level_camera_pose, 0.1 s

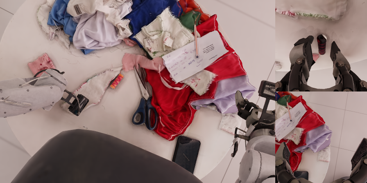R 332 829 136, 22 59 77, 96 -2 -27, 121. L -303 1095 196, -21 97 14, -55 0 -84, 30. Camera 1118, 0 98 18, 100 0 0
R583707284522559577596498473121 L424774299479597514445500416030

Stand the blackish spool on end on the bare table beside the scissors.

L424775299479597514445500417029
